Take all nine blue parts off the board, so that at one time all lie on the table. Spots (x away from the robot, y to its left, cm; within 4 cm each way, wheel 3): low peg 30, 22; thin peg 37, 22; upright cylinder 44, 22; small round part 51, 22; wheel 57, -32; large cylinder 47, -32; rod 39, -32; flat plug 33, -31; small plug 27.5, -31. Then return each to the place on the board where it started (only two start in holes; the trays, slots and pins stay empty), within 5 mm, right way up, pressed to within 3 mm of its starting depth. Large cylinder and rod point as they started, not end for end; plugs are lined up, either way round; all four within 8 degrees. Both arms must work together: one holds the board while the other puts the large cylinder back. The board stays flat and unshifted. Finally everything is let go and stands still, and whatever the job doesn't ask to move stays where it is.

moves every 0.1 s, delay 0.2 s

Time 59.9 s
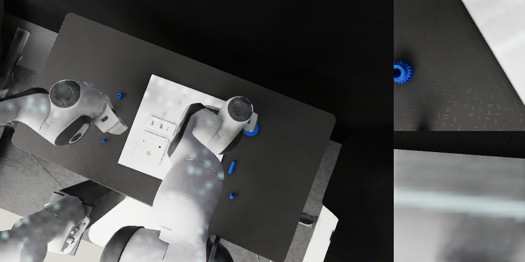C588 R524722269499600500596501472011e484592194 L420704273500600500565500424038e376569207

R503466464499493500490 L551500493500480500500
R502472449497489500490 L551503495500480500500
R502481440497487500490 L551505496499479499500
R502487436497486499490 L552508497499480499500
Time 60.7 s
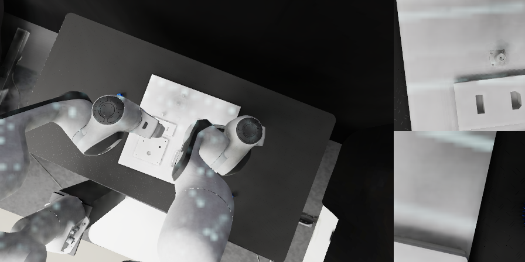C588 R528714254499600501599501486011e486581184 L446701264501600501589500455038e384570206

R505492440499485500490 L553511498499480501500
R504492440499485500490 L553512498499480501500
R504492441500485500490 L553512498500480501500
R503492441500486500490 L554512498500481501500
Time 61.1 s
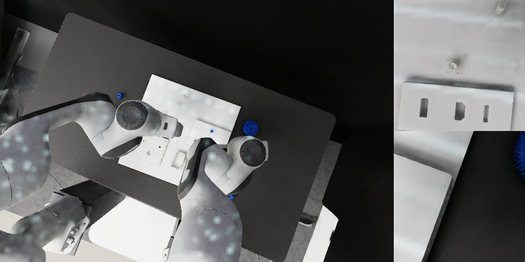C588 R531714238499600500600501501011e490576177 L461701260501600500597499477038e390573208

R502493442500486500490 L554513498500481501500
R501494442500485501490 L554513498501481501500
R501499444500485501490 L554513499501480501500
R501503445500485501490 L554513499501480502500
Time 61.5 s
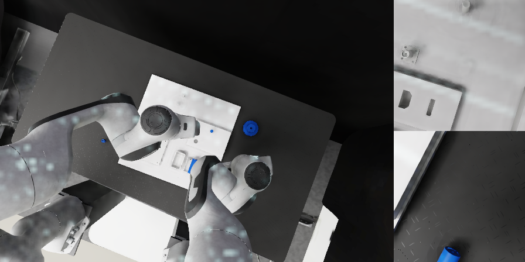C588 R534714223500600500599500514011e493573171 L475701256502600499600498498038e397576210

R499513455500486501490 L554513498501480502500
R496521464500487501490 L554513498501480502500
R494522477500491501490 L554514498501480501500
R495522486499495500490e517510513 L552514499501481501500
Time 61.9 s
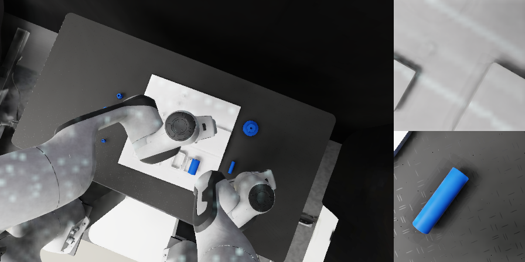C588 R536716210500600500596500528011e496571167 L489701253501600499598499519038e404580211

R496518491e513509512 L541514502501486501500e532524501
R497513494 L536514502501488501500e530523500
R498508495 L532513502501489501500
R499505497 L530512501500489501500
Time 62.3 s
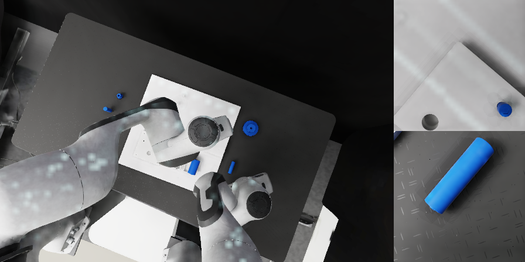C588 R535721206499600501594501533011e500573169 L502701250501600500593499536038e410585211

R499504497 L528512501500491501500
R499504497 L525512502500492501500
R499504497 L522512502500493501500
R499503497 L520512502500494501500
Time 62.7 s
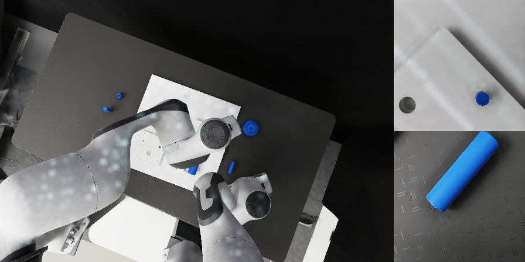C588 R535722206499600500594501533011e501573170 L508701249501600500590499544038e415587210

R500502498 L517512503501495501500
L514512503501497501500
L511512504
L509512504
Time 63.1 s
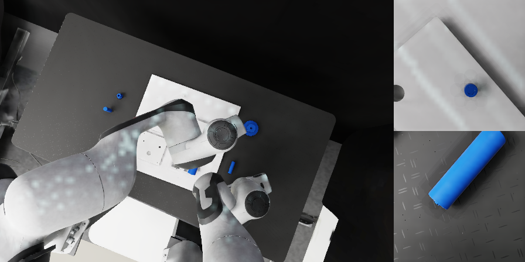C588 R535723205499600499594501534011e501574170 L511701248501600500587500549038e417589210

L508511504
R499501499 L508511504
R499503499 L508510503
R498505498 L506508501
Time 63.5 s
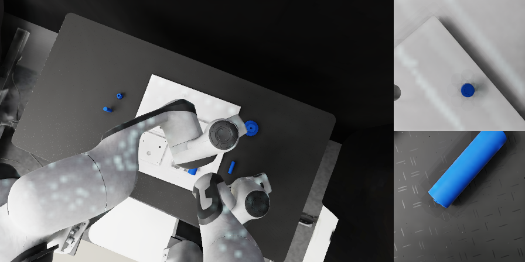C588 R535723205499600499594501535011e501574170 L512702249500600500587500549038e418590210

R498507498 L504504501
R498506498
R498504499 L499498501
R499502500 L498497500
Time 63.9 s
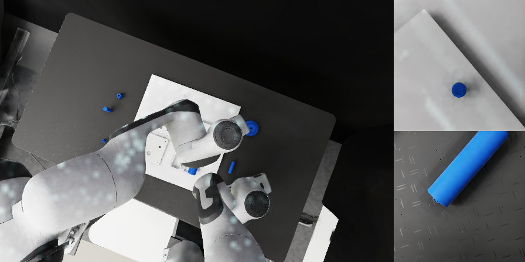C588 R535723205499600499594501535011e502574171 L514705249500600500587500550038e420593210

L497497499
L497497499
L497497499
L497497499
L497497499
L497497499
L497498499
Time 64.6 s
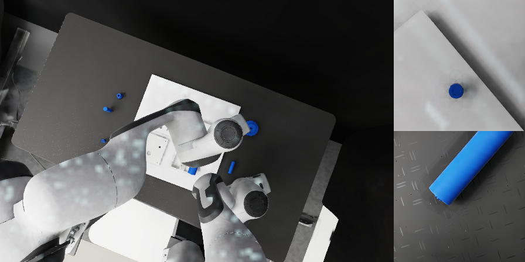C588 R535724205499600499594501535011e503575171 L514705250500600500587500550038e420593211

L497498499
L497499499
L497500499
L497500499
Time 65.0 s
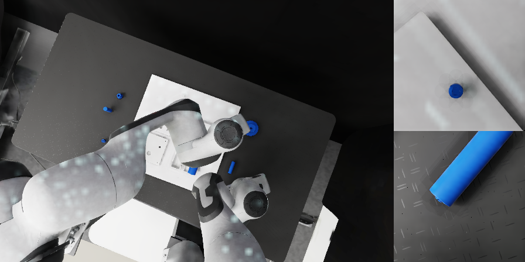C588 R534724205499600499594501533011e503575171 L514704250500600500587500550038e420593210

L498501499
hold
hold
hold
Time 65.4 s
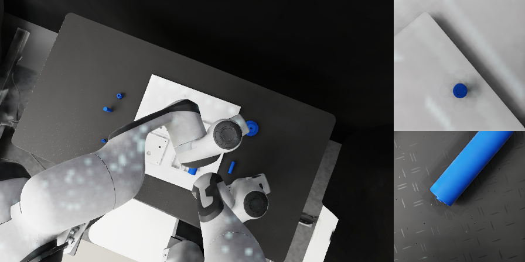C588 R534724205499600499594501534011e503575172 L514704249499600500587500550038e420592210

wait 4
R500501499500500500534 L500505504
R500501499500500500534 L498510509
R500500500500500500530 L495519515
R500500500500500500508 L494528520
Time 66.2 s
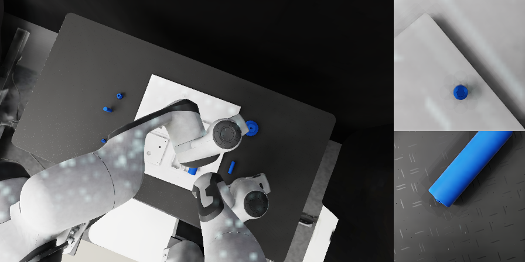C588 R535724205499600499594501534014e503575172 L513704249500600500587500550038e420592210

R499492499 L496536520
R498485497 L499542517
R498473497 L502541512
R495461498 L505537507
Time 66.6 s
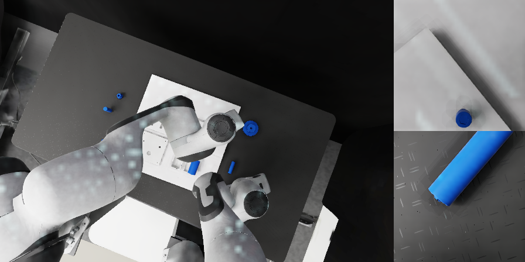C588 R535725205499600499594501534042e503575172 L511708253500600500586500551038e419593212

R491458499 L506528506
R485459498502501502500 L506521506
R482470495502502503500 L506514507502503500500
R481480492501502503500 L507510507502503500500
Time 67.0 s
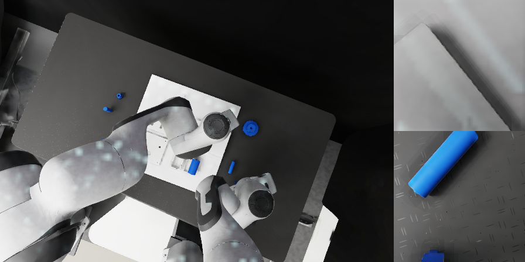C588 R539720205502600498594499535042e499572169 L509717254500600499585500552038e421598215

R483488491500501503500 L507509507502503500500
R484492491499501503500 L506509507502503501500
R485494492499501503500 L506509507502503501500
R485493493499502503500 L506509507502503501500
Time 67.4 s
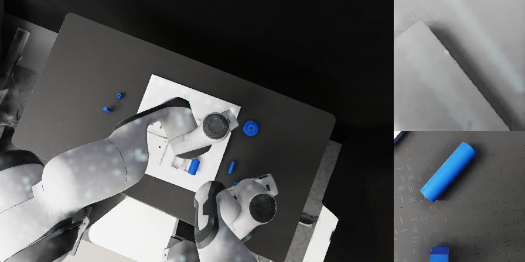C588 R538714206502600500594498535042e497569161 L509719254501600499585500552038e422599215

R487493495 L506508507502502501500
R491492498 L506507505
R494491500502500501500 L505504503502501501462
R496490501 L503502501501501501462
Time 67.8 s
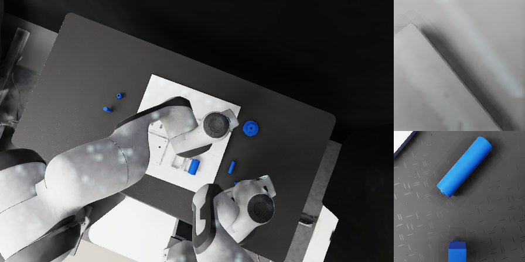C588 R535714204500600498594500535042e497568160 L509720255501600499586500551038e422600216

R492490505501494500500 L501499500501500500479
R487489509500489500500 L500498499500500500489
R482490512500485500500 L498494499500500500489
R479492514500484500500 L497490498500500500489
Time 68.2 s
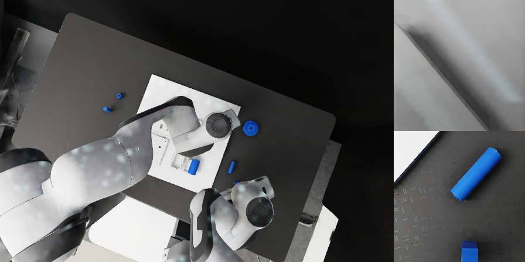C588 R532710204499600500593501538042e496566154 L510721256500600500587500550011e424601216

R479494514500484500536 L497486498
R479495514500483499536 L497481498
R478496515500482499522 L495472498
R478497515500482500500 L493463498
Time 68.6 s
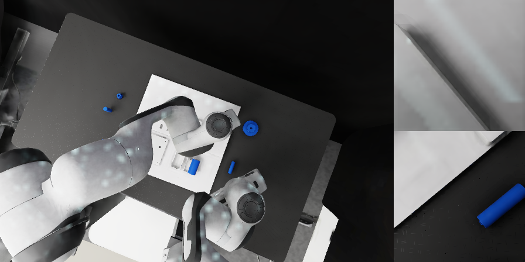C588 R526707208499600500586501552067e495565150 L510721256500600500587500550011e423601216

R477498515500481500500 L478462498500498500490
R478498516500480500500 L463465499500496499490
R480498515500480500500 L450472498499495500490
R480498516500480500500 L438481496498493500490
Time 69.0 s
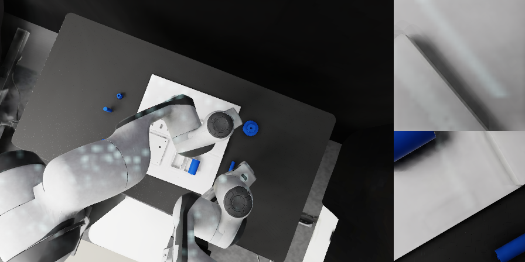C588 R519706211499600500578501563076e493564149 L511716256500600501587500550011e422599215

R480497517500480499500 L434487495498492499490
R480497518500480499500 L435491493498492499490
R480497519499480499500 L435492491498492499490
R480497520499479500500 L436492490498491499490
